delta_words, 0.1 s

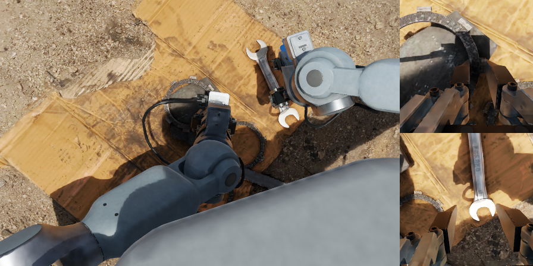R 183 1093 315, -5 99 16, 95 0 32, 45. L 32 1157 311, 3 81 59, 99 5 -12, 17. Camera 1208, 0 98 21, 100 0 0

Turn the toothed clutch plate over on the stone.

R right 0 open 1 L right 5 down 3 near 1 tipaway 0 close 17
